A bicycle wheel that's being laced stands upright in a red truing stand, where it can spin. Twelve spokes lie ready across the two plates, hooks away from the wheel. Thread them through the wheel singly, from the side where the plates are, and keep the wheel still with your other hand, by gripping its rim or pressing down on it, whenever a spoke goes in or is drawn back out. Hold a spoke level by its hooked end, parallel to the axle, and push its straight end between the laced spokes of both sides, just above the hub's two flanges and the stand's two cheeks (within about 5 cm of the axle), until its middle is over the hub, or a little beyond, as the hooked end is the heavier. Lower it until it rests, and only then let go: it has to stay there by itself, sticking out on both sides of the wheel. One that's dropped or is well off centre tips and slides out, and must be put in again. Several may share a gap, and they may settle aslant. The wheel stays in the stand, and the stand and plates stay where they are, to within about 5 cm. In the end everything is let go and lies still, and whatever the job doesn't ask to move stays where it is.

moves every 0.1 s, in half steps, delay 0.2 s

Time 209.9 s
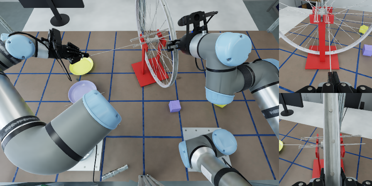C563 R534614370473565571594500535024 L434645378578555530536500407004

L544502515
L546502515
L546502517
L548502517
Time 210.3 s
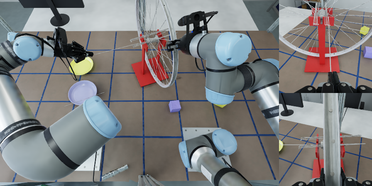C563 R534614370473565571594500535024 L439645380578555530536500407004

L548502517
L548502517
L544502515
L544502515
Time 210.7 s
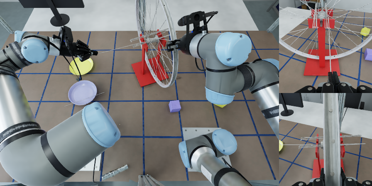C563 R534614370473565571594500535024 L445645383578555530536500407004

L544502515502500498496
L546502515
L546502517
L548502517
